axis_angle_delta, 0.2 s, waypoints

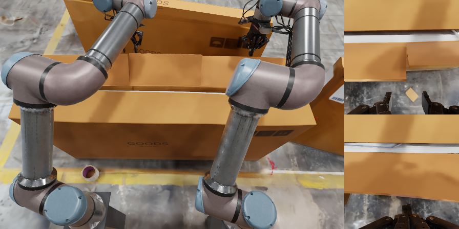R 711 -402 827, -21 0 -98, 0 100 0, 0. L 700 189 839, -21 1 -98, 0 100 1, 50. Camera -89 -29 1567, 51 1 -86, 2 -100 1

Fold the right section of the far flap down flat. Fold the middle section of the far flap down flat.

right position: -3.2 0.0 -0.3
left position: -3.2 0.0 -0.5; rotation: -0.42 -0.88 -0.22 0.2; gripper: 5.0
